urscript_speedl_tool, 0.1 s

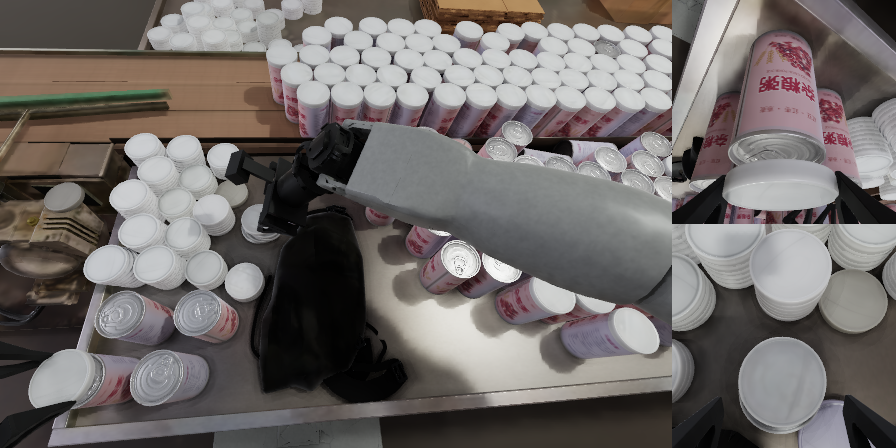R -99 477 270, -59 81 5, 8 0 100, 72. L -313 419 -6, 37 88 29, -62 0 78, 64. Camera 550, 5 89 46, 100 -6 0

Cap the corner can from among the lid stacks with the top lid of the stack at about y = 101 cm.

speedl(in_tool([-0.023, 0.000, 0.013, 0.00, 0.00, 0.00]), a=5) # right
rq_move(49) # right
speedl(in_tool([-0.001, 0.006, 0.007, -0.02, -0.02, 0.03]), a=5) # left
rq_move(86) # left
